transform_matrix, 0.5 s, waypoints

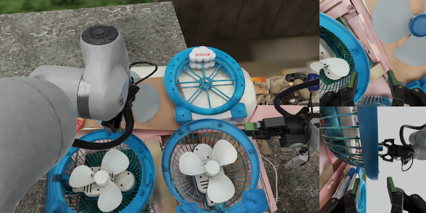R 461 -253 147, 7 100 -2, -12 2 99, 49. L 515 103 176, -1 -1 -100, 86 -51 0, 55. Camera 126 37 892, 51 -5 -86, -10 -99 0
right matrix: -0.990 -0.120 0.072 0.461 0.069 0.024 0.997 -0.253 -0.122 0.992 -0.015 0.147; gripper: 0.049
left matrix: 0.508 0.861 -0.008 0.515 0.861 -0.508 -0.011 0.103 -0.014 -0.001 -1.000 0.176; gripper: 0.055

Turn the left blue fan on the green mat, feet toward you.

right matrix: -0.989 -0.124 0.077 0.460 0.074 0.028 0.997 -0.254 -0.126 0.992 -0.019 0.146; gripper: 0.050
left matrix: 0.433 0.901 -0.004 0.494 0.901 -0.433 -0.016 0.119 -0.016 0.003 -1.000 0.175
